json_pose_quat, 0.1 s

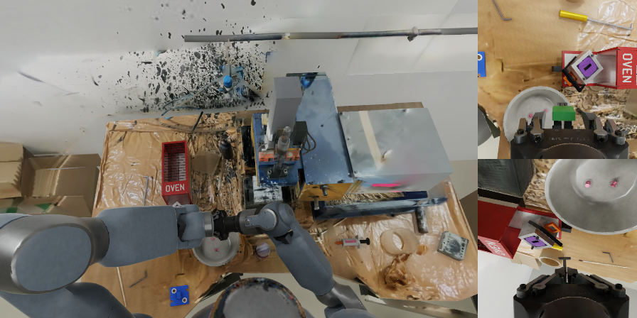R 349 141 154, 11 83 -55, -96 -5 -27, 5. L 339 141 194, 27 4 -96, 96 4 27, 56. Camera 48 24 1187, 47 -3 -88, -5 -100 1
{"right": {"position": [0.349, 0.141, 0.154], "rotation": [0.403, -0.679, 0.561, 0.250], "gripper": 0.005}, "left": {"position": [0.339, 0.141, 0.194], "rotation": [0.084, 0.684, 0.717, 0.109], "gripper": 0.056}}

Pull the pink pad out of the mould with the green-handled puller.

{"right": {"position": [0.350, 0.141, 0.154], "gripper": 0.000}, "left": {"position": [0.339, 0.140, 0.193], "rotation": [0.083, 0.684, 0.716, 0.110], "gripper": 0.052}}
